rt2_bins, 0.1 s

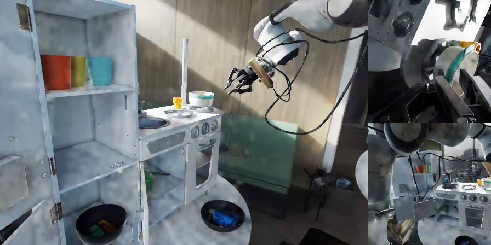R 655 -335 567, 68 32 -66, 50 47 73, 26. Camera 56 490 677, 71 -66 -26, -67 -74 4

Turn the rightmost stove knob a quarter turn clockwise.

0 125 130 124 140 125 121 180
